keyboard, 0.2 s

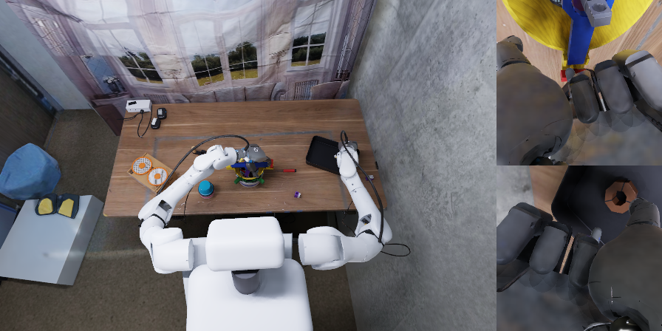R 490 1261 692, 31 94 -15, -43 0 -90, 51, tips -56 -138 232, -53 -200 234, -17 -148 130, 6 -146 128, 25 -145 122. L 53 1167 577, 1 100 0, 65 -1 76, 69, tips -88 127 220, -89 209 219, -37 148 124, -17 150 123, 3 155 118. Camera 1335, -1 89 46, 100 1 0

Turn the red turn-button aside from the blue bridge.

R> z3 L> r4 s2 z3
